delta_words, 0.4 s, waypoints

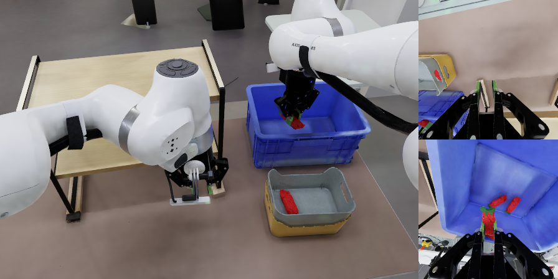R 238 651 692, 2 100 -8, 90 2 43, 22. L -18 651 455, 10 100 0, -99 10 -6, 32. Camera 806, 0 73 69, 100 0 0

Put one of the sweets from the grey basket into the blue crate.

R left 15 down 68 away 22 tipaway 4 cw 19 close 22 L right 0 tipaway 0 open 1
